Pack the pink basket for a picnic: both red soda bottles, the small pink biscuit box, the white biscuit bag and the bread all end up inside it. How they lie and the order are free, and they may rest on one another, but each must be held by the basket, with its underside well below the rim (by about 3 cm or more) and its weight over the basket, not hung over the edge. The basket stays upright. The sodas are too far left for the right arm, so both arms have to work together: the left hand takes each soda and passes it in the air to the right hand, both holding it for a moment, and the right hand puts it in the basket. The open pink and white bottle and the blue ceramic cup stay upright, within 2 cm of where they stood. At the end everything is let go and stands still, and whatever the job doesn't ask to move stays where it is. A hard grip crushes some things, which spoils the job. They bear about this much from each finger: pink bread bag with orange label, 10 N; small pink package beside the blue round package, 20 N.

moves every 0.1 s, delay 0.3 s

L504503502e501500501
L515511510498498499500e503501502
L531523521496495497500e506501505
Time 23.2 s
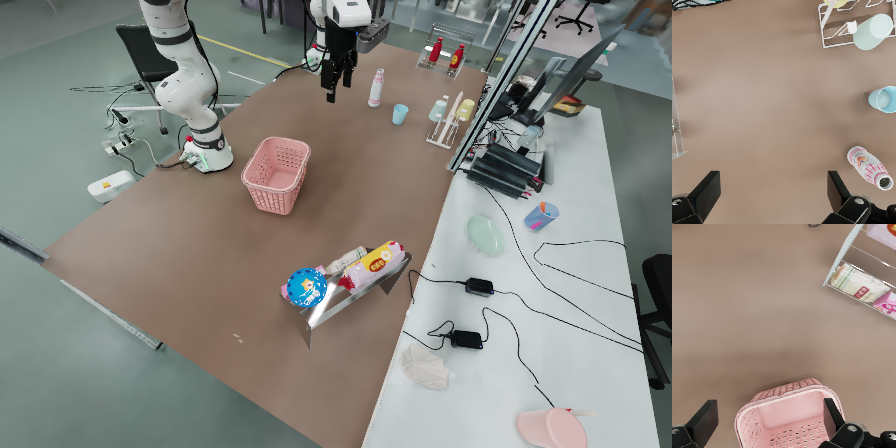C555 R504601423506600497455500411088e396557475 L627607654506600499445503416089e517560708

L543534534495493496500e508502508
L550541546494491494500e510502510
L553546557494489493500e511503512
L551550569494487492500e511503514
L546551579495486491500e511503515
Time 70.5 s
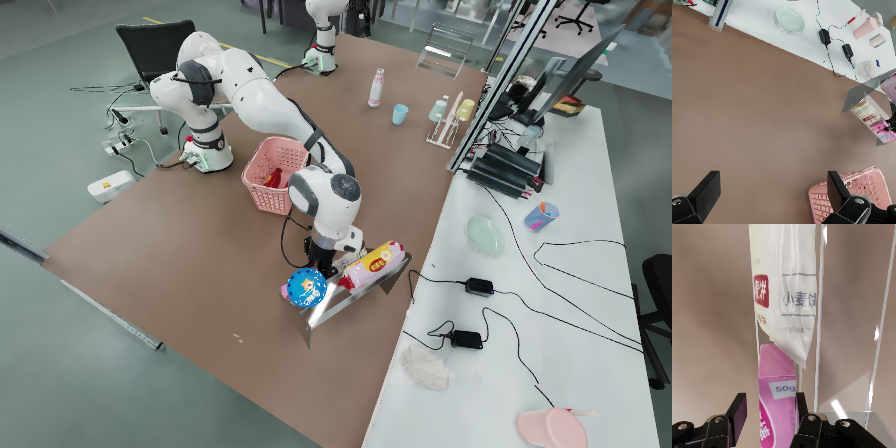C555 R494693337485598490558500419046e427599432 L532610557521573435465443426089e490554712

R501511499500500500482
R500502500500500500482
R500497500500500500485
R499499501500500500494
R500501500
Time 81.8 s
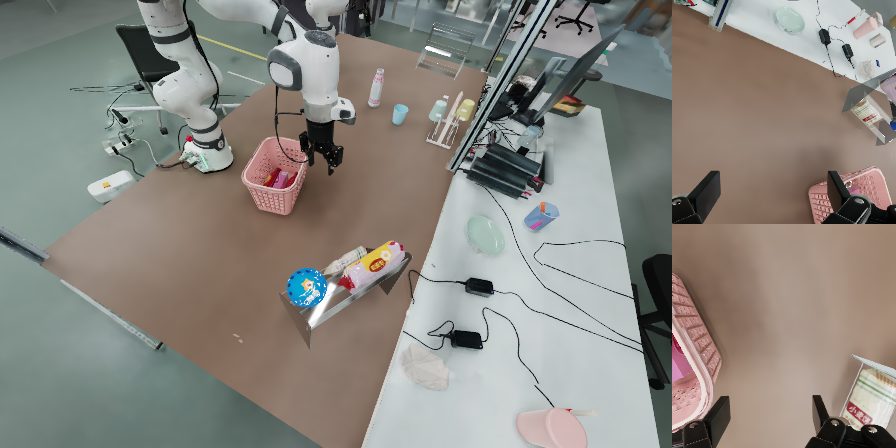C555 R497654404506599492582491443072e394558472 L532610557521573435465443426089e490554712

R524521443502511495500e531531463
R518522448502510496500e526531466
R513521454502508497500e520529470
R509517463501506497500e515525476
R506512475501505498500e509518484
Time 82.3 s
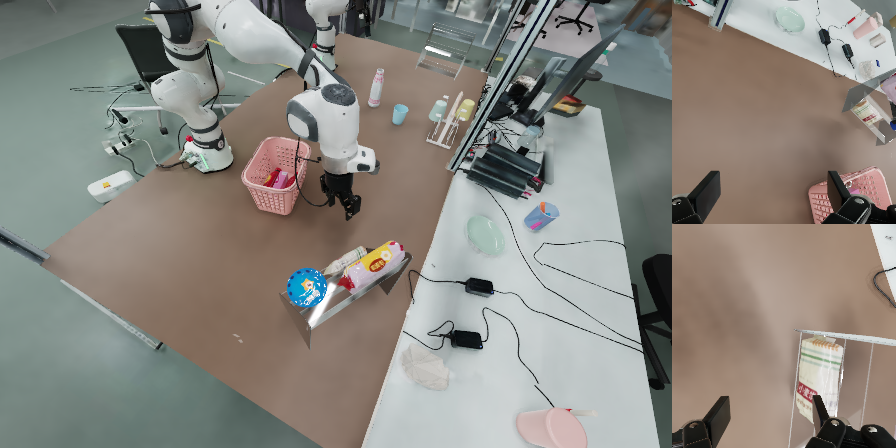C555 R511665371512599494565487425072e415571453 L532610557521573435465443426089e490554712

R504507486501503498500e505510491
R503502495e502505496
hold
hold
hold
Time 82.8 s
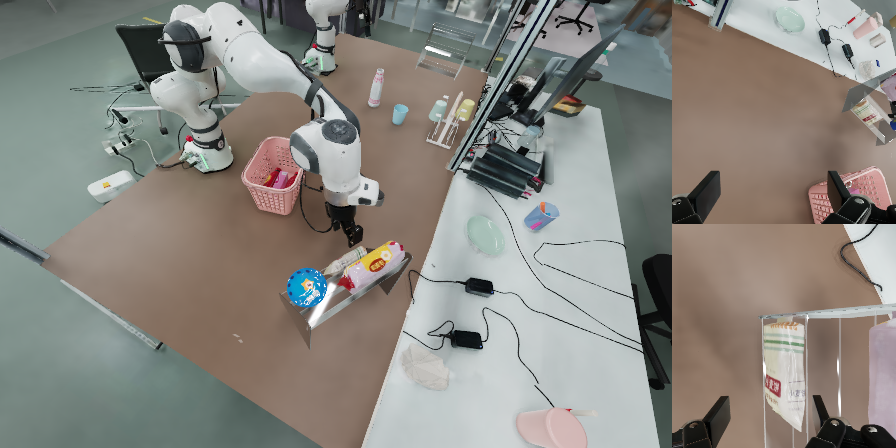C555 R515672356515599494557486419072e421581443 L532610557521573435465443426089e490554712

hold
hold
hold
hold
hold
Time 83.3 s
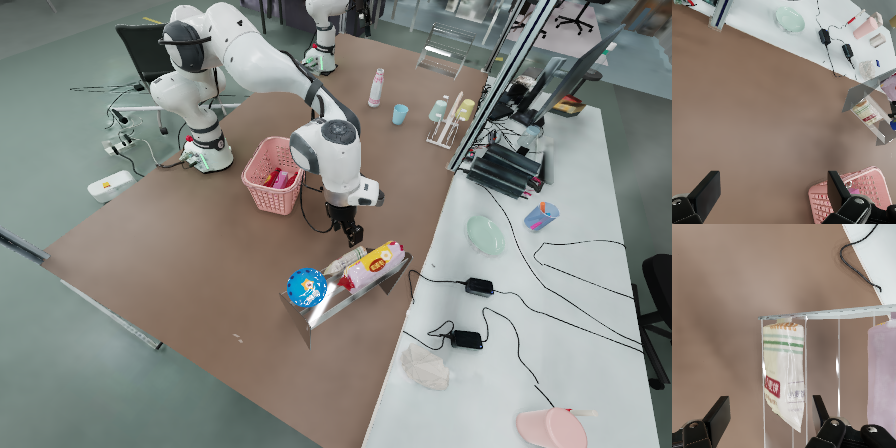C555 R515672356515599494558486419072e421582443 L532610557521573435465443426089e490554712

hold
R502512497
R505523495
R508530492
R509527492
R507523493
R506524494
R505523495
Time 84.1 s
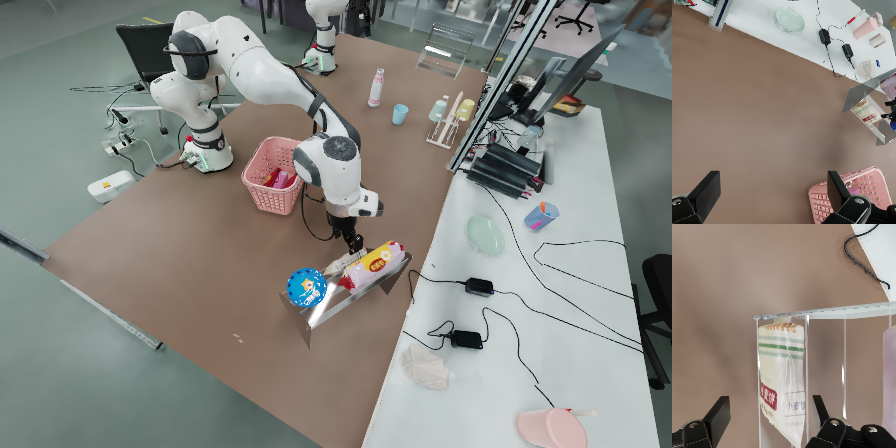C555 R517681355515599494558487419072e424586440 L532610557521573435465443426089e490554712

R504519497
R502514499
R501514499
R498508503501500501500
R495502507503500502500
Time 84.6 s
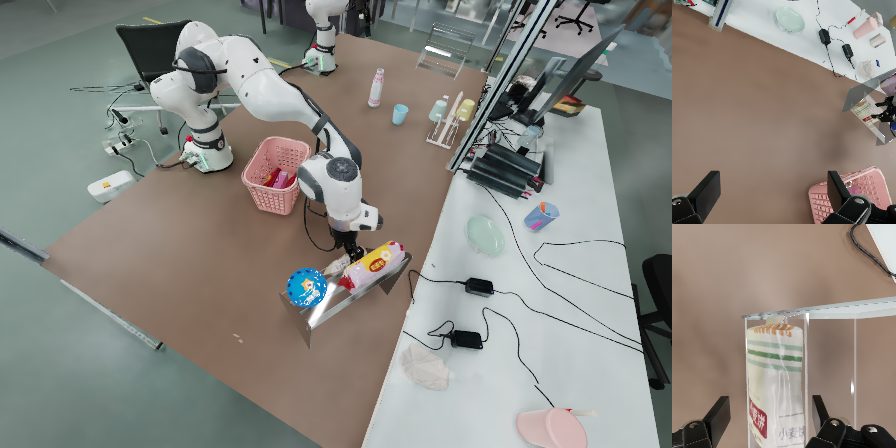C555 R519693353515599494558487419072e427592437 L532610557521573435465443426089e490554712

R493497511504500503500
R492498511504500503500
R496505506502500502500
R498511502
R500516500
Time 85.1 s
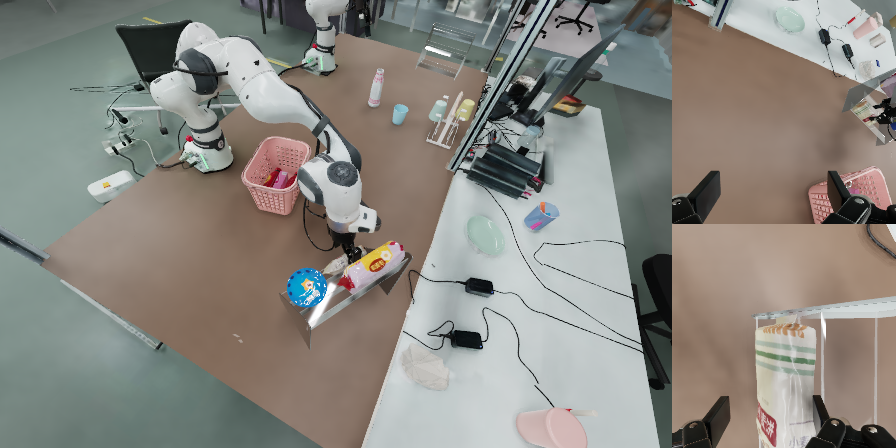C555 R517695355512599498558491419072e427593437 L532610557521573435465443426089e490554712

R500516500
R502507499500500500485
R502500498500500500485
R503498497500500500473
R502500497500500500482
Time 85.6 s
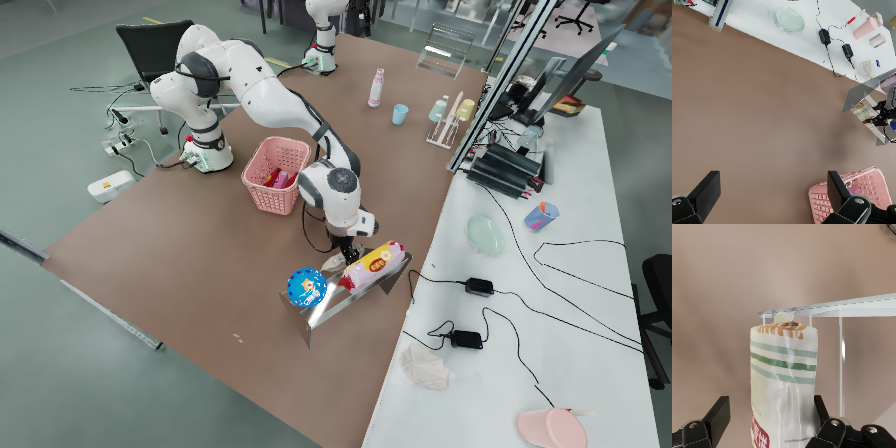C555 R516701356511599500558493419071e428594436 L532610557521573435465443426089e490554712

R502501497500500500460
R501499498500500500460
R501500499500500500460
R501501500500500500464
R499488502500500500464
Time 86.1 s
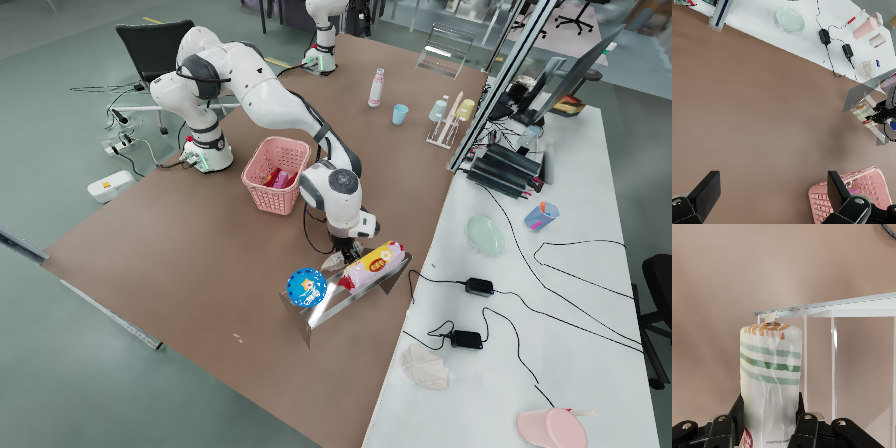C555 R517700355511599499558493419039e428595436 L532610557521573435465443426089e490554712

R497474504500500500464
R492456509
R487449513
R485448515
R484448514
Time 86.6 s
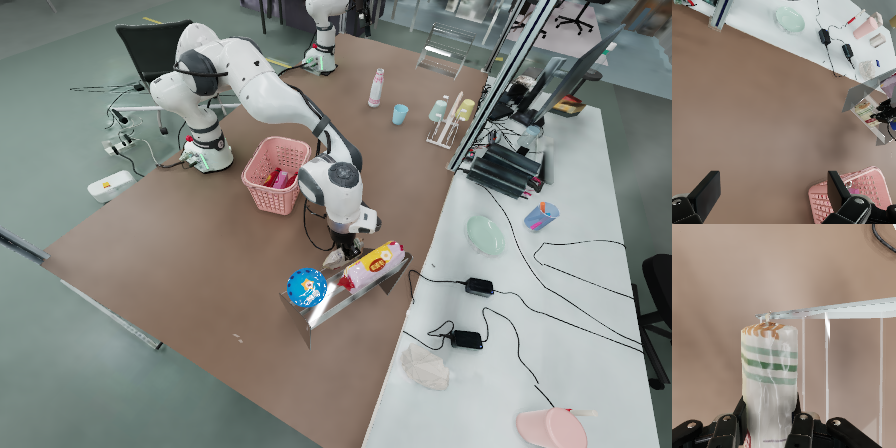C555 R516693356512599500558493419036e426592438 L532610557521573435465443426089e490554712

R485448514
R485448514
R490471509
R496493502
R500508497
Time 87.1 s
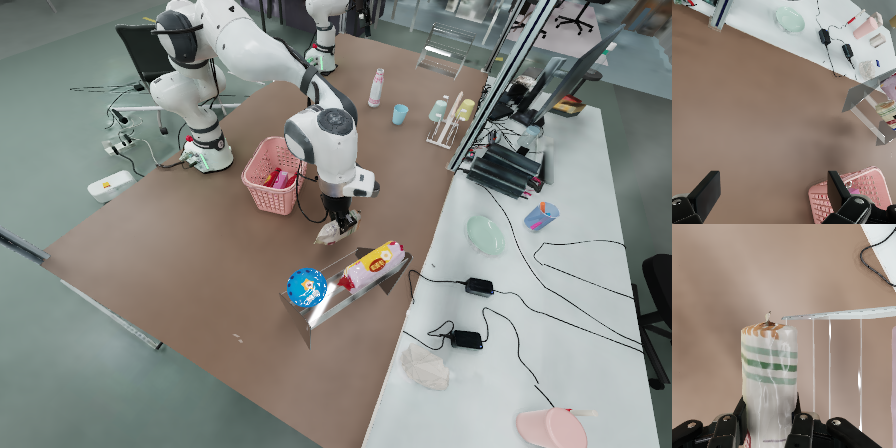C555 R509664363512599500558493419036e418577446 L532610557521573435465443426089e490554712

R501503497
R500496499
R499498500
hold
hold
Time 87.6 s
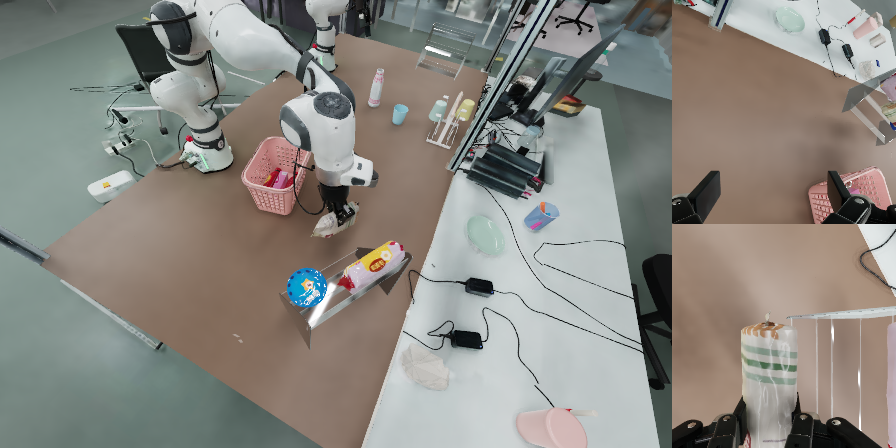C555 R508660365512599500558493419036e415574448 L532610557521573435465443426089e490554712

hold
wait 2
R500498502e500499502
R498494509500497500490e496494506
R494490521500494500490e489486514
R489486532500492500490e482479522
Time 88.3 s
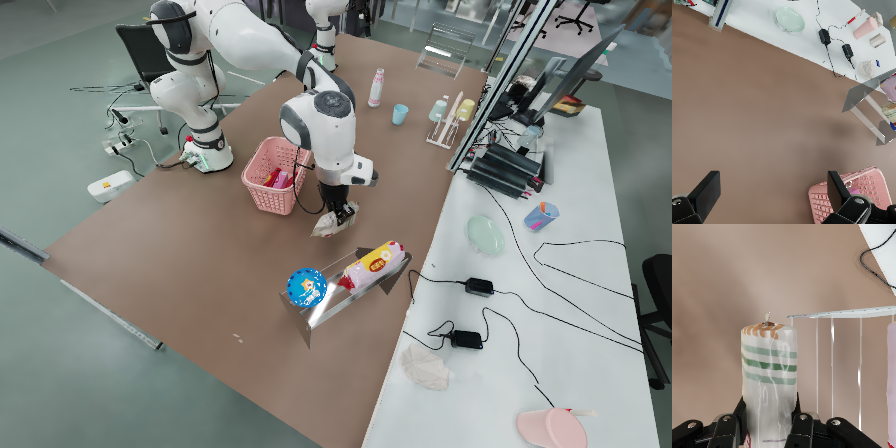C555 R508660365511599500558493419036e415573449 L532610557521573435465443426089e490554712

R485483541500490499490e475475528
R482484547500488499490e470474532
R477486554500487499490e464474536
R472489559500486499490e459476539
R468492562500485498490e454479542
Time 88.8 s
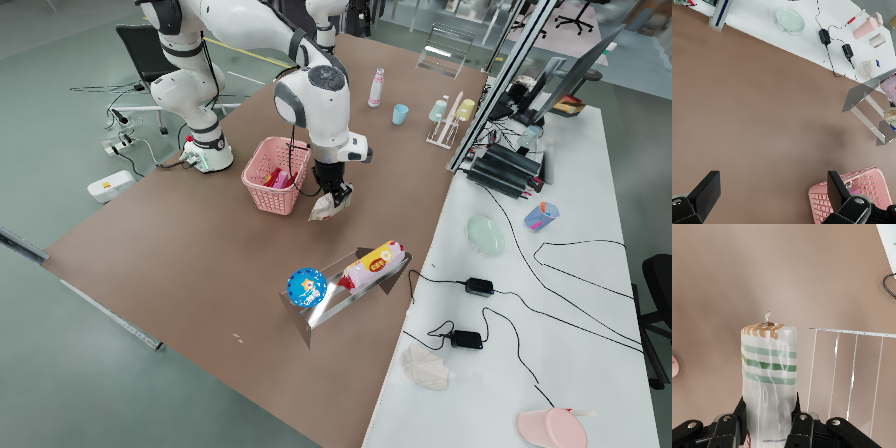C555 R503653379511599501569493428036e407566458 L532610557521573435465443426089e490554712

R463497562500485498490e450484542
R461503560499485498490e448490540
R460508559499485499490e447495537
R460512555499485499490e448500534
R460515548499486499490e451505531
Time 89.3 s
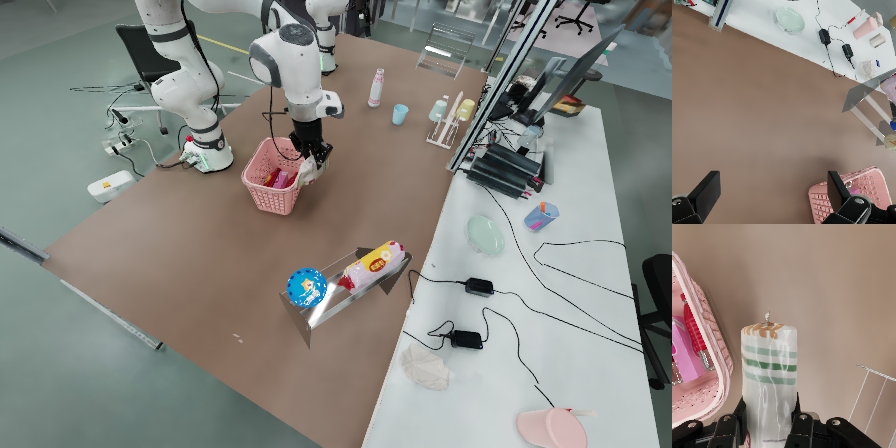C555 R486648410512599504586492449036e385556477 L532610557521573435465443426089e490554712

R463517541499488498490e455508527
R468517536500490499490e461510522
R475515529500491499490e469510517
R482512520500493499490e478508512
R490508511500497499490e486505507
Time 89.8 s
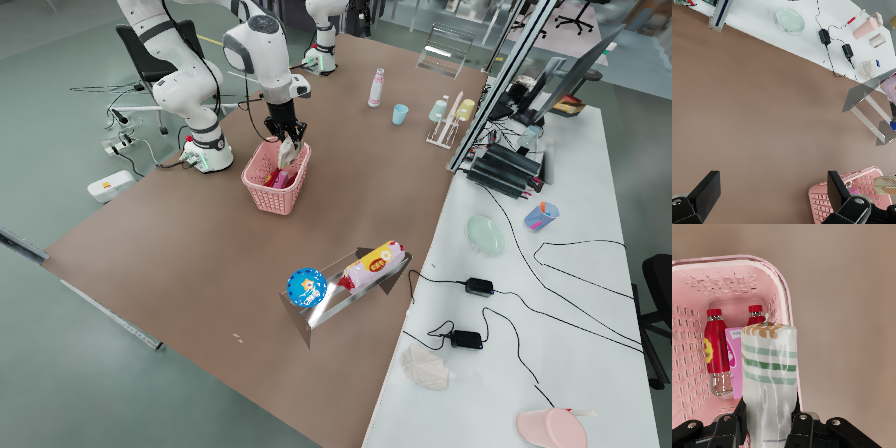C555 R466655435511599506596491473036e360557493 L532610557521573435465443426089e490554712

R497503505e495502503
hold
hold
hold
hold
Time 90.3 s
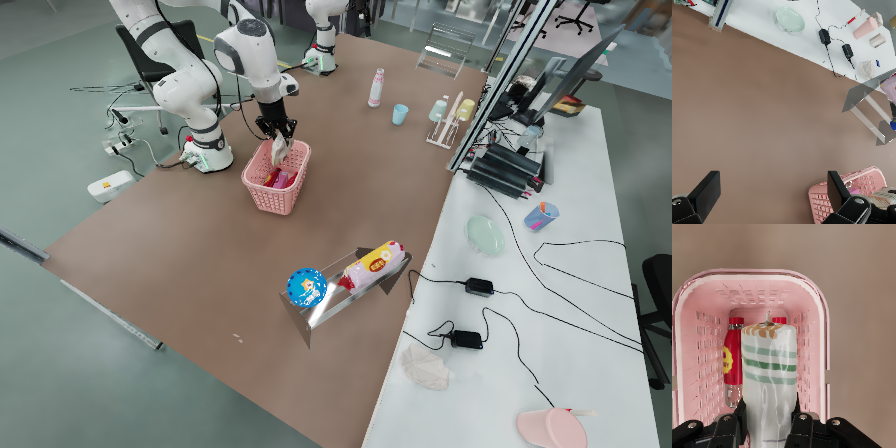C555 R459659443512599507598490480036e352559497 L532610557521573435465443426089e490554712

R502512499
R503525499
R503533499
R504531499
R504527500
R504529500
R504529500
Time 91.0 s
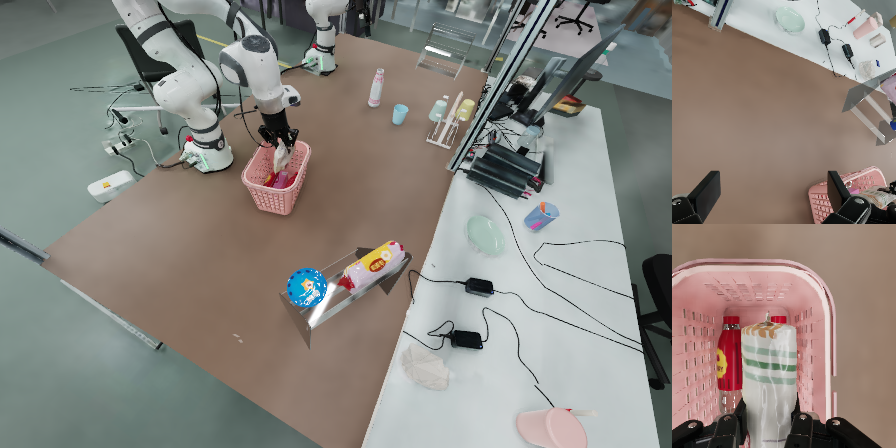C555 R460669443511599507597490480036e357558495 L532610557521573435465443426089e490554712

R504529499
R503527499
R503526499
R503522500
R503520500
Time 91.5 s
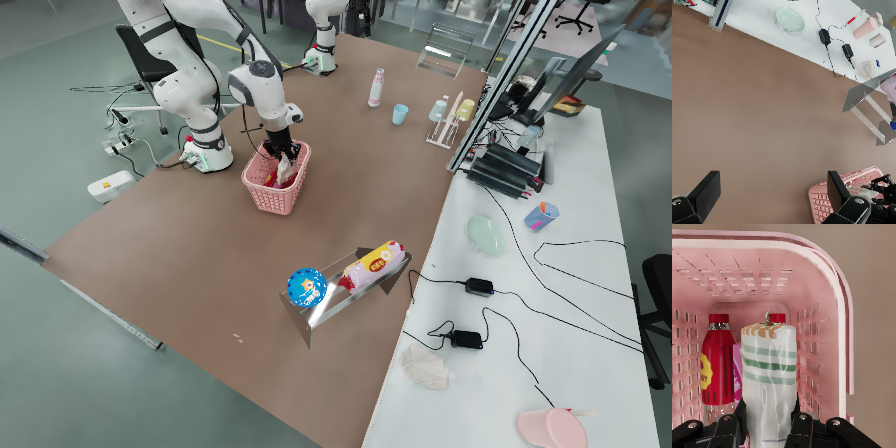C555 R462684442511599507597490480035e366555489 L532610557521573435465443426089e490554712

R502519500
R502519499
R501512500500499499521
R500504500500499499521
R500498500500500500521
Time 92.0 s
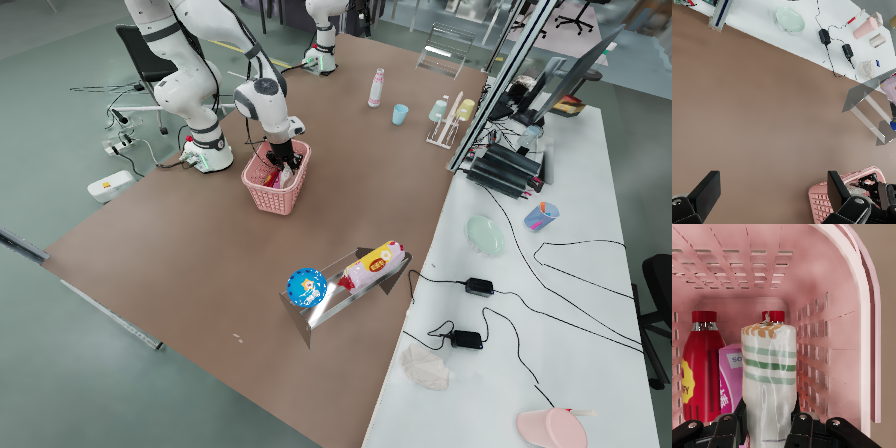C555 R463695442511599507597490480035e376554484 L532610557521573435465443426089e490554712

R500499500500500500515
R500500500500500500506
hold
R499488500
R497476501
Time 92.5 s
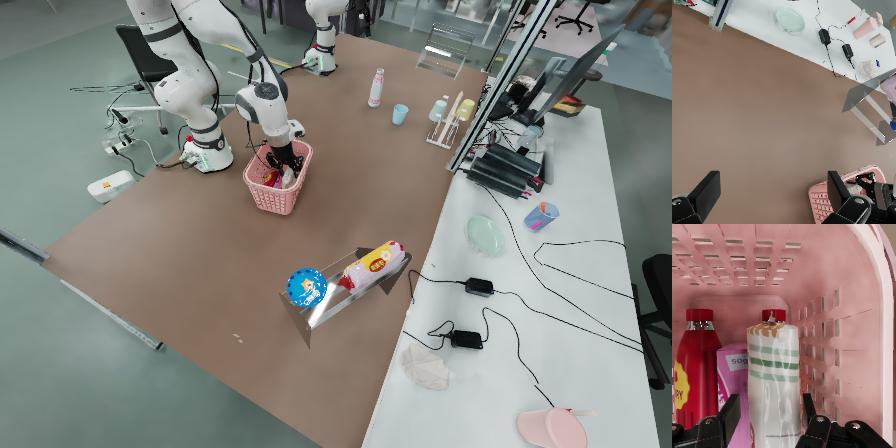C555 R463697442512599507597490480056e378555483 L532610557521573435465443426089e490554712

R495465501
R494465501
R494463501500500501511
R494457501500500501511
R493452501499500501519
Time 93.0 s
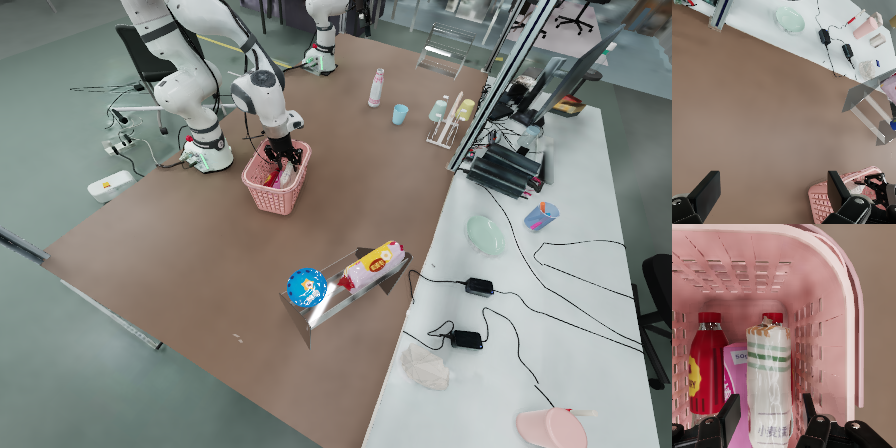C555 R463687442513599507597489480056e369555487 L532610557521573435465443426089e490554712

R492453501499500501511
R492455501500500501521
R492454501500500501512
R495473500500500501510
R497493500
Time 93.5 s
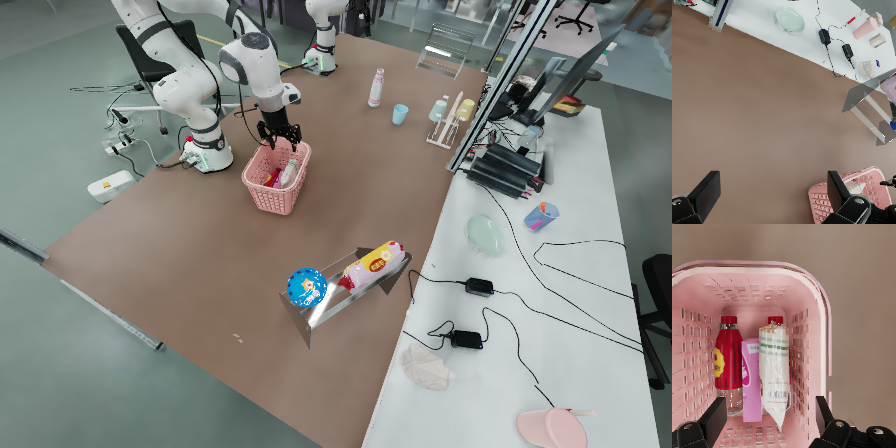C555 R460664443513599506597489480077e354558496 L532610557521573435465443426089e490554712

R499507499
R500502499
hold
hold
hold
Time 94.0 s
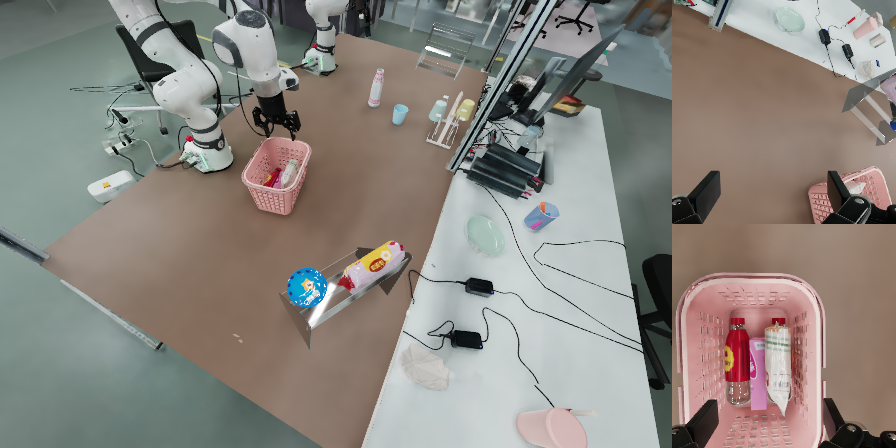C555 R459655443512599507597490480088e350560498 L532610557521573435465443426089e490554712

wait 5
R502499498e502499499
R508495493500501499500e507497496
R517489485501503498500e516494493
R526484477501505497500e526491488
R534480470502506496500e533489485
R540478465502507496500e538490480
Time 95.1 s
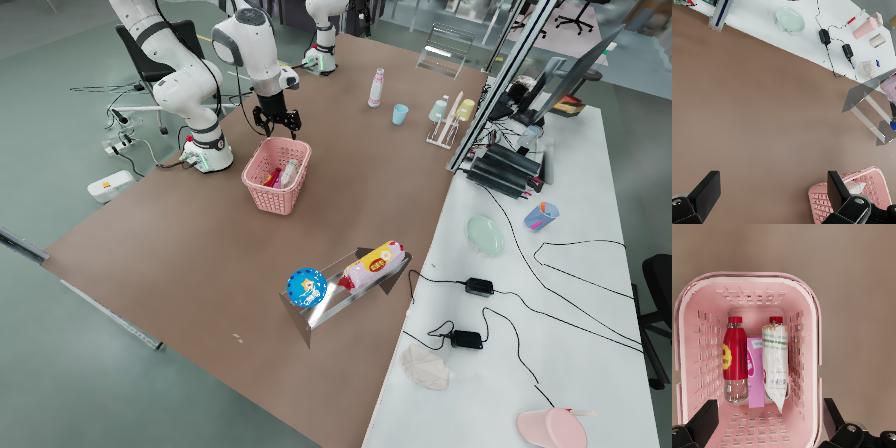C555 R461653441513599506597489479088e352559498 L532610557521573435465443426089e490554712

R544477457502508495500e543491476
R548478451502509495500e547493471
R549479445502510494500e548497468
R550482439502510494500e550501463
R550485434502510493500e550506460
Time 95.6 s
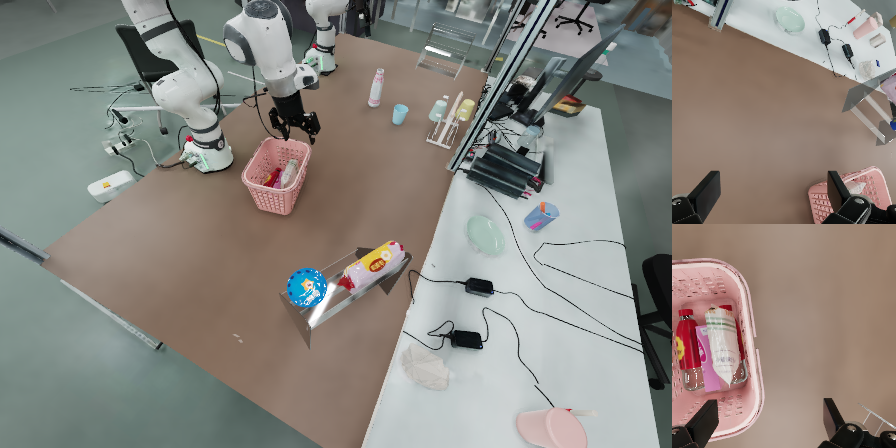C555 R480642423522597506592481466088e369555488 L532610557521573435465443426089e490554712

R548489431502511493500e548512456
R545493429502511492500e545517455
R540498429502510492500e541522453
R534502428502510492500e537527453
R529505430502509493500e533531453
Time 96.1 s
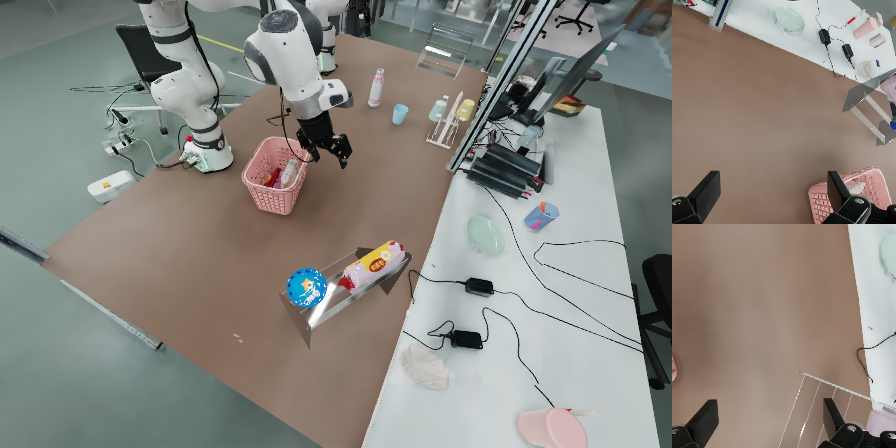C555 R504635390535594503581472448088e393558469 L532610557521573435465443426089e490554712

R525508434502509493500e529533456
R519510439502509493500e523534459
R513511444502508493500e518533464
R510511451501506494500e514532468
R507510459501505495500e511529473
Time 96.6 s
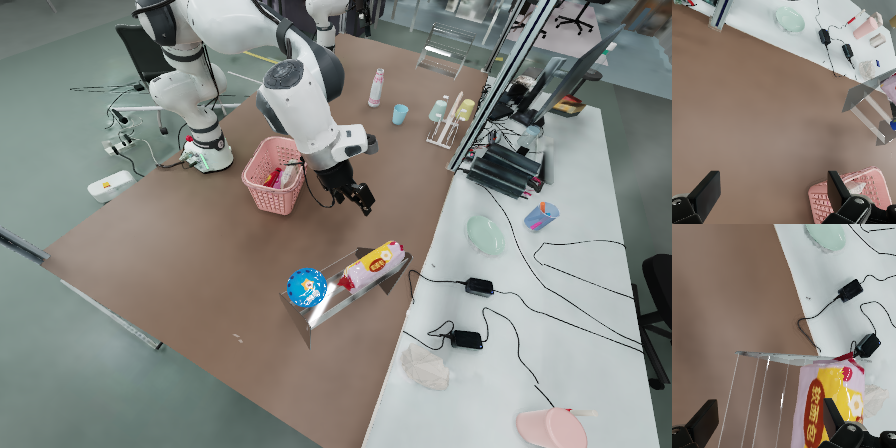C555 R519638354547589498566464434088e410572447 L532610557521573435465443426089e490554712

R505509468501504496500e507525479
R503506477501503497500e504518485
R502504487501502498500e502511491
R501501496e500504497
hold
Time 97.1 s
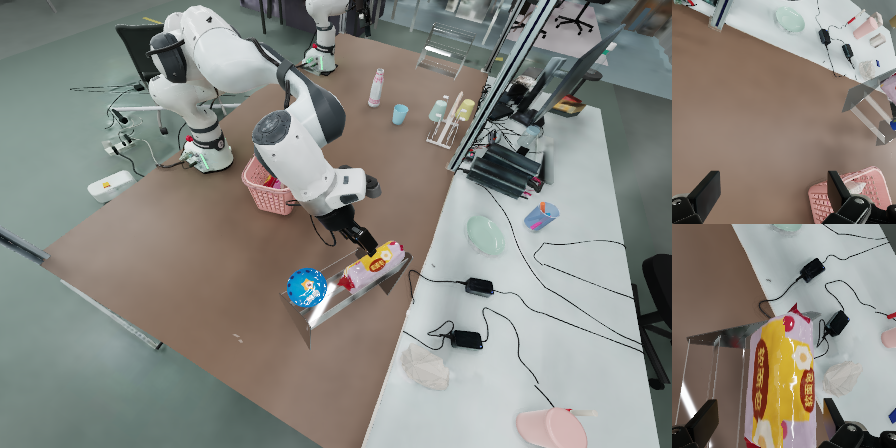C555 R523643332553584494555460427088e416585434 L532610557521573435465443426089e490554712

hold
hold
hold
hold
hold
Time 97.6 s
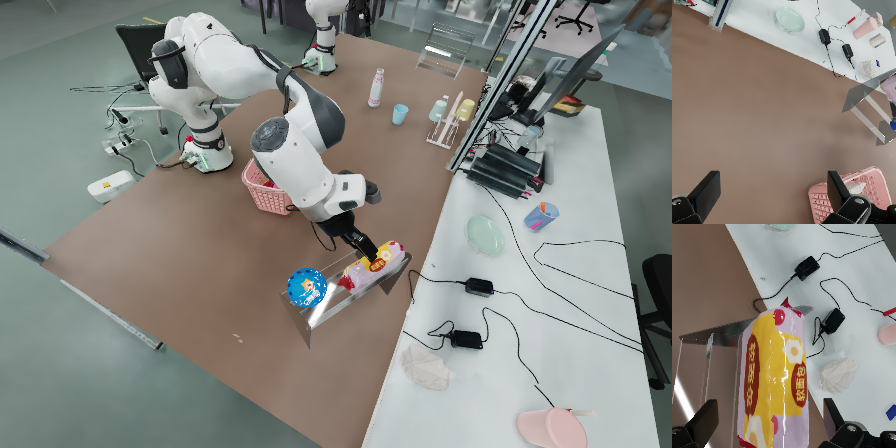C555 R523644330554584494554460426088e417588432 L532610557521573435465443426089e490554712

hold
R506510499
R512519498
R517524496
R517522496
R512515497
R509512498
R507509498
R507509498
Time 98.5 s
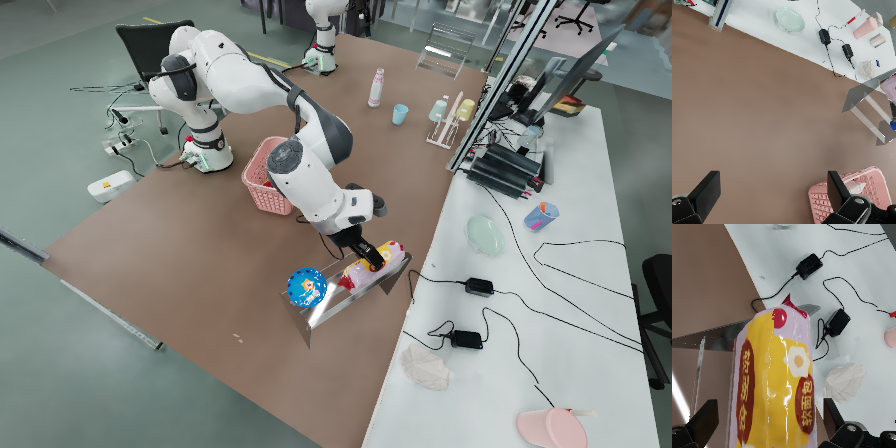C555 R529654329555584494554460426088e420594429 L532610557521573435465443426089e490554712

R507510498
R507510498
R503504501
R499498503501500502500
R496496505502500502500
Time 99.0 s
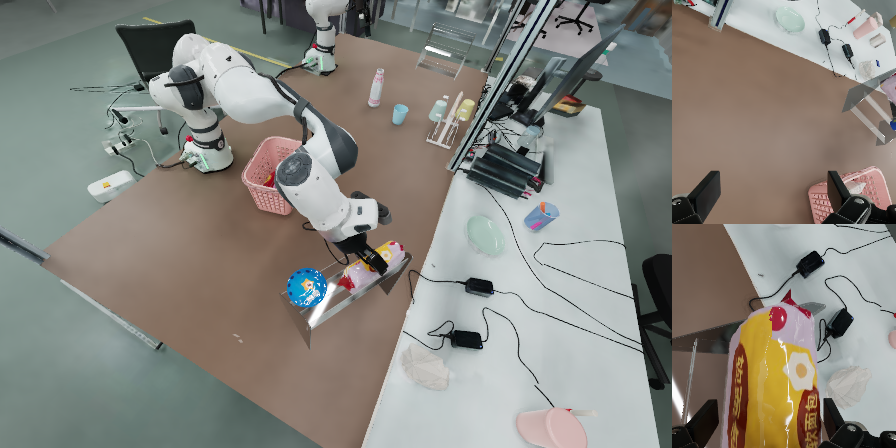C555 R533659329555583494554460426088e422599428 L532610557521573435465443426089e490554712

R495497506503500503500
R495498505502501502500
R495497505502501502500
R495497506502500502500
R495498506503500503500
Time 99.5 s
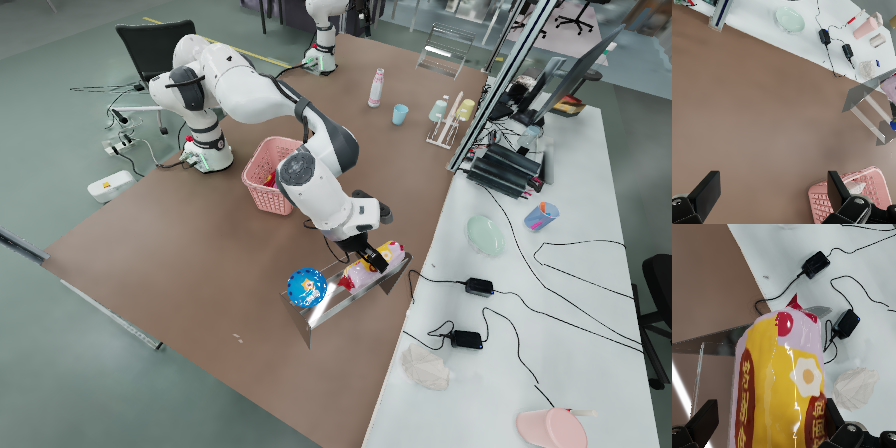C555 R532659331553585497554463425088e423599428 L532610557521573435465443426089e490554712

R495498506503500503500
R495498505502500503500
R497500502
hold
hold
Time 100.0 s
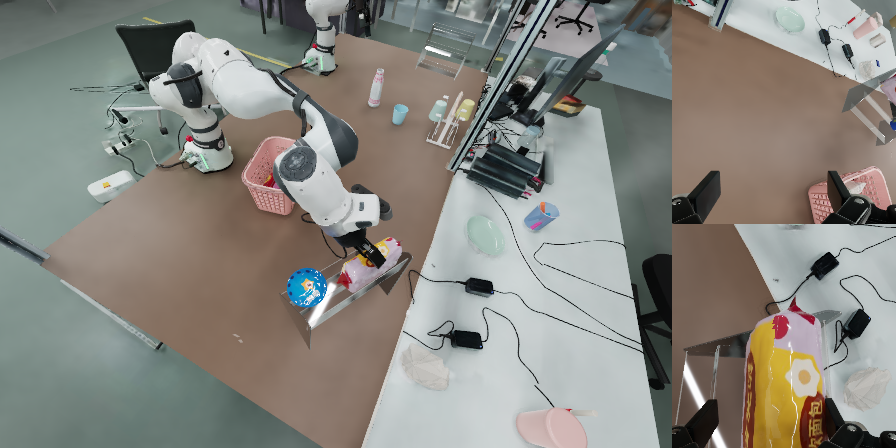C555 R530657334550586501555469423088e422598428 L532610557521573435465443426089e490554712

hold
R499500501
R499499502502500501500
R498498502502500502500
R498497501502500502500
R500499500501500501490
R500500500500500500490
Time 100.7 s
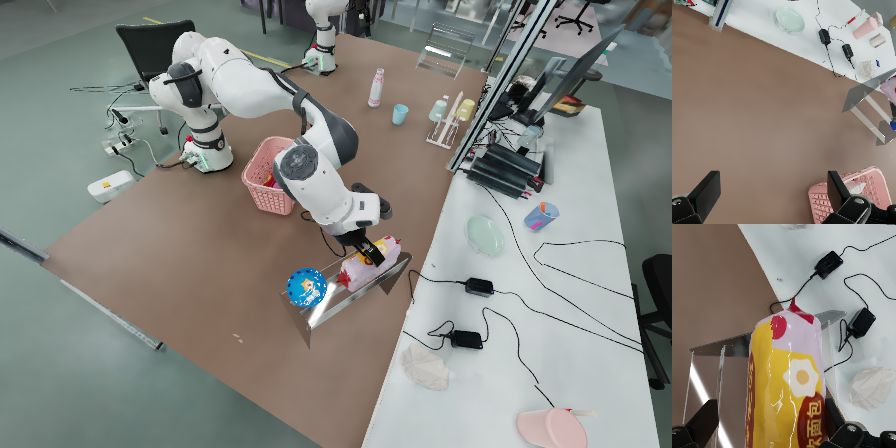C555 R529657335549587502556471422088e422598428 L532610557521573435465443426089e490554712

R500500499500500500483
R500500500500500500492
R500499500500500500493
hold
hold
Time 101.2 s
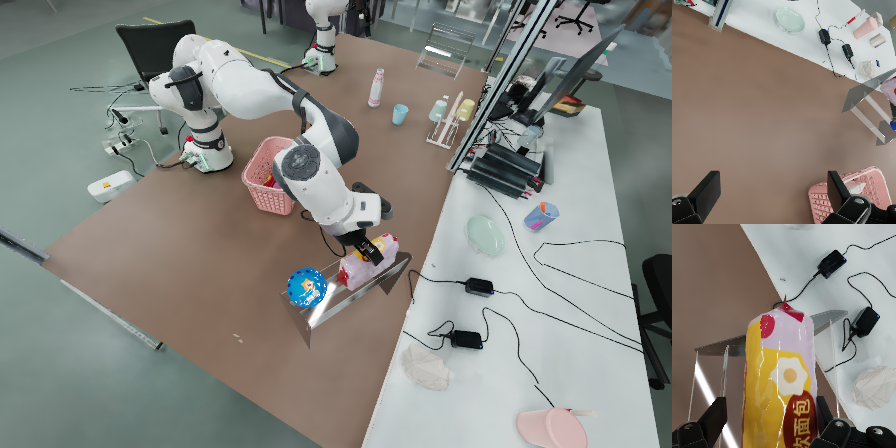C555 R529656335548588504556473422073e422599428 L532610557521573435465443426089e490554712

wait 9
R499499501
R498499503501500501500
R497499504
R497499504502500501500
R498499502502500501491
R499499501501500501491
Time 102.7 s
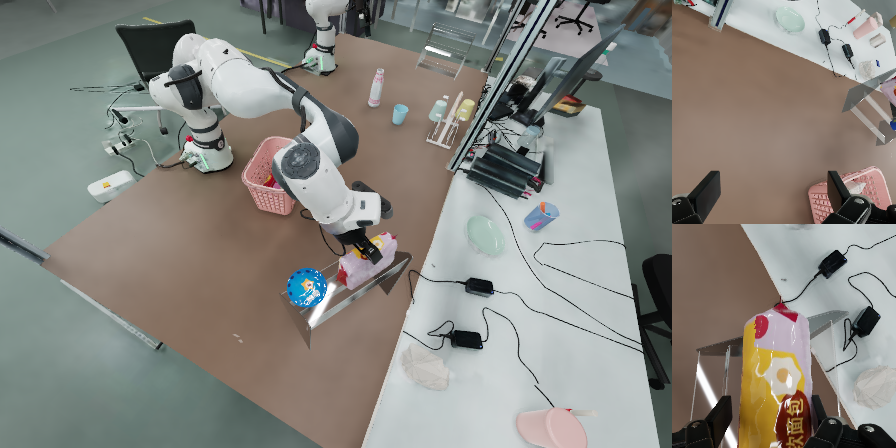C555 R528656336547588504556473422069e422599428 L532610557521573435465443426089e490554712

R501500500500500500493
hold
hold
hold
hold
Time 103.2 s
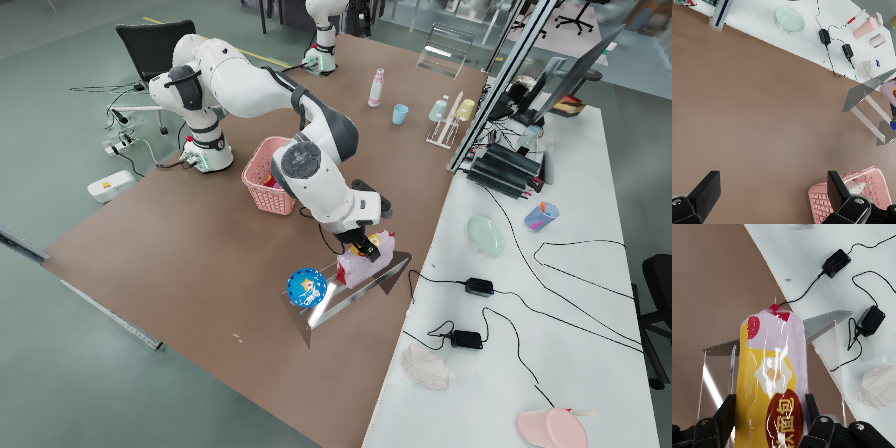C555 R528656337546589505556475421060e422599428 L532610557521573435465443426089e490554712

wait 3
R499495501
R498490502
R497483504
R495480505
R492477507
R490474509
R488470511
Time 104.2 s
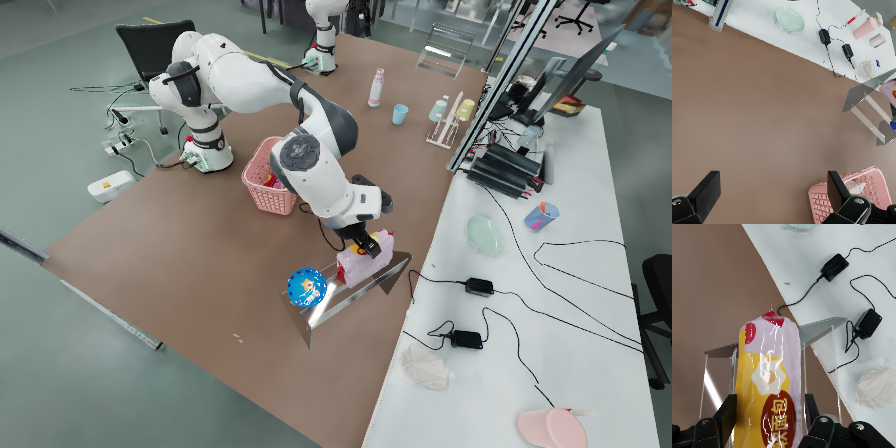C555 R527651338547588505557475421060e421596429 L532610557521573435465443426089e490554712

R488469511
R492483506
R497496502
R499504499
hold
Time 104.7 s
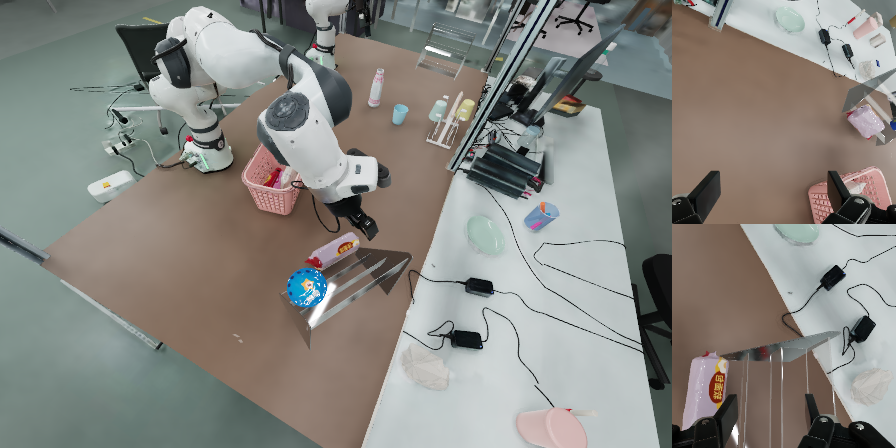C555 R523637342547588505557475421060e418588433 L532610557521573435465443426089e490554712

R500497499
R499498500
hold
hold
hold
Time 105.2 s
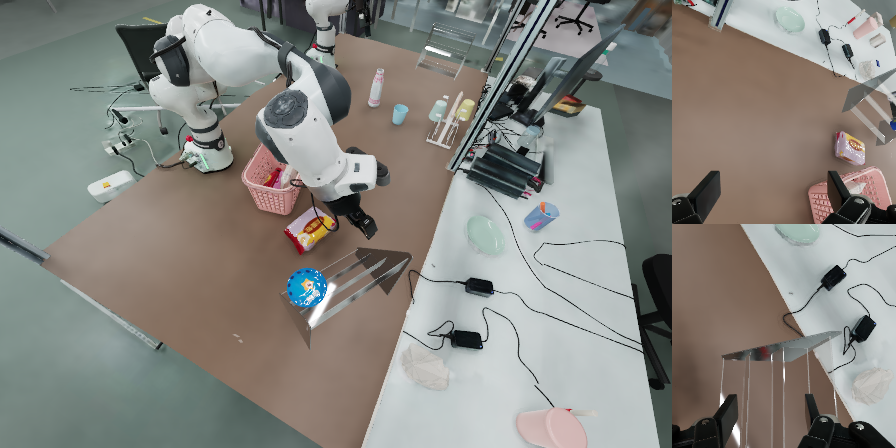C555 R523638342547588505556475421060e417587434 L532610557521573435465443426089e490554712

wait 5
R494506512500505504492
R488512524501509507492
R488513529500510508494
R487513527500510507492
R484516525500511507492
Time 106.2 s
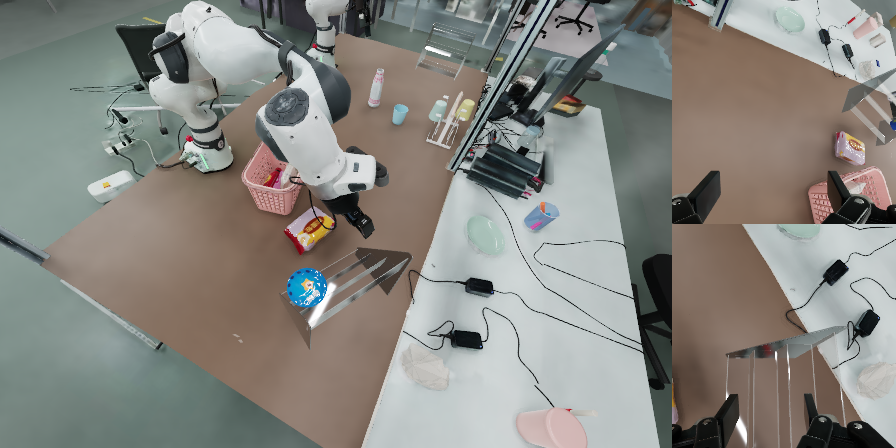C555 R521639345543590504554478419055e417584436 L532610557521573435465443426089e490554712

R486515526500510507493
R487513528500510507492
R486514527501510508492
R486514525500509507492
R487512525500510507491
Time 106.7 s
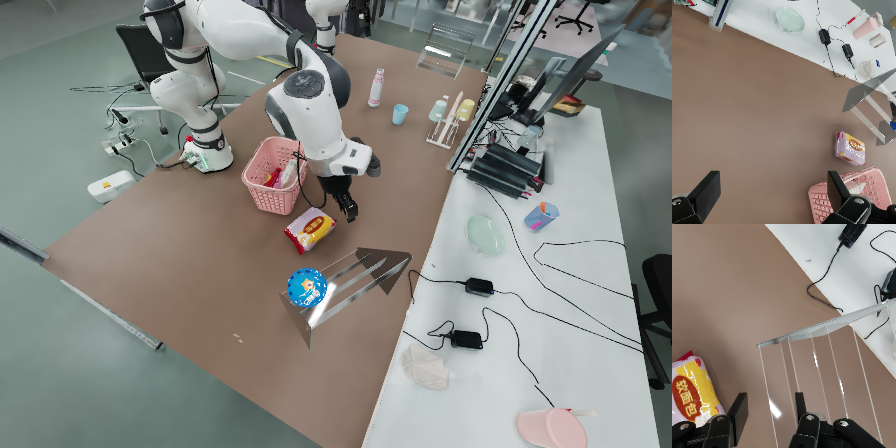C555 R514646360531595499540486410044e412572449 L532610557521573435465443426089e490554712

R485513527500511508492
R486513526500510508493
R487513526500510507492
R485513526501510507491
R485513526501509507492
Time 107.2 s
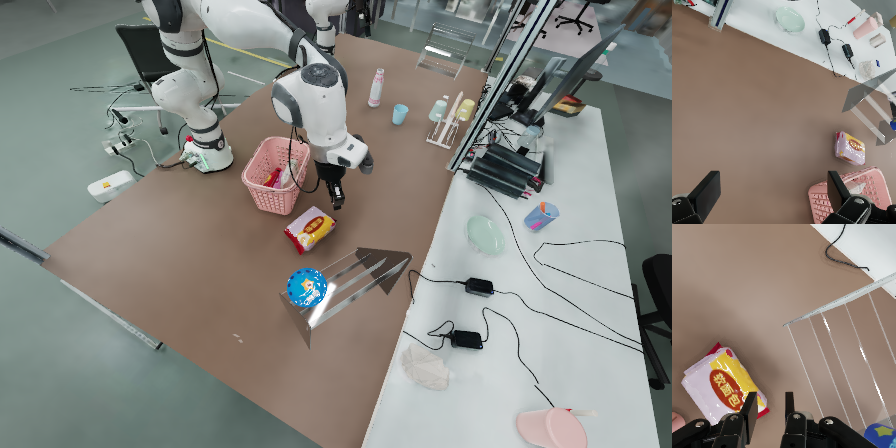C555 R506653374516599496525492403027e409566458 L532610557521573435465443426089e490554712

R487512527501509507491
R486513527500511508492
R486513526500510507492
R487514526501509507491
R486516526501510507493
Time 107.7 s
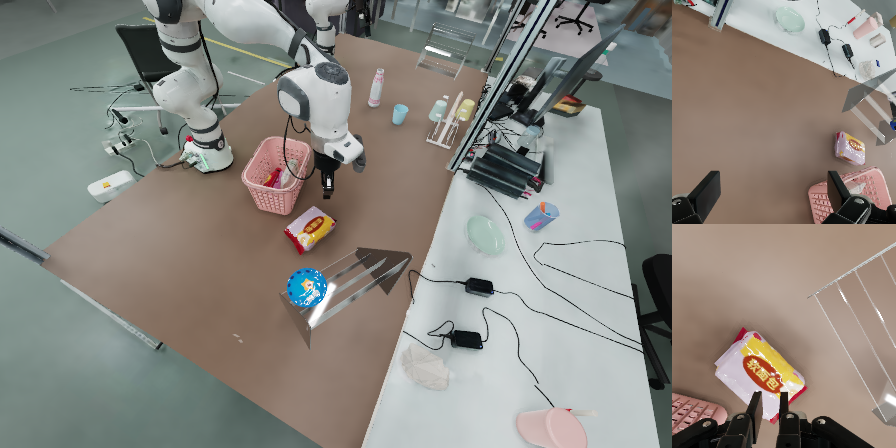C555 R499660388502600496508496400016e407563463 L532610557521573435465443426089e490554712

R487518526501510507495
R488521526501508506500
R487522524502508506500
R489522520501508505500
R494515514501505503490
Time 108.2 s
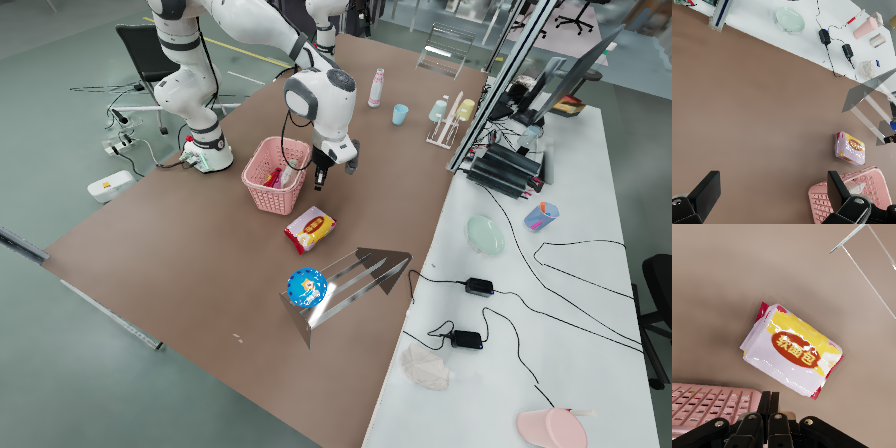C555 R492668402488599499490498401004e406562466 L532610557521573435465443426089e490554712

R496514510501504502496
R496514508501504501496
R497515510501503501500
R499512508501502501500
R499508507501502501500
